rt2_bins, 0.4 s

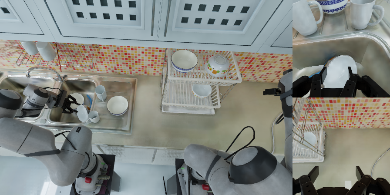R 348 -655 394, 48 -1 -88, -1 -100 0, 88. L 410 518 -24, 3 -70 -72, -99 7 -10, 55. Camera -156 -5 1109, 52 1 -85, 5 -100 2

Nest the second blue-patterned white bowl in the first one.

0 128 128 128 128 128 128 1 144 166 115 210 101 154 139
